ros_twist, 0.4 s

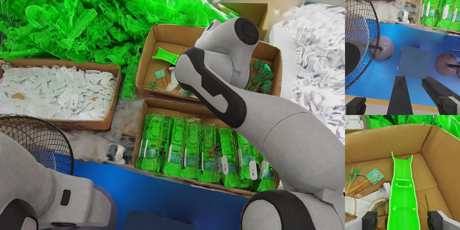R 841 -12 143, 35 43 -83, 91 -37 19, 56. L 325 201 310, -3 -2 -100, 3 -100 2, 78. Camera 243 -9 859, 49 4 -87, 8 -100 0

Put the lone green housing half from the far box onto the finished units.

right_twist: {linear: {x: 0.014, y: 0.011, z: -0.022}, angular: {x: 0.00, y: 0.00, z: 0.02}}
right_gripper: {position: 0.057}
left_twist: {linear: {x: 0.000, y: 0.000, z: 0.000}, angular: {x: 0.00, y: 0.00, z: 0.00}}
left_gripper: {position: 0.078}
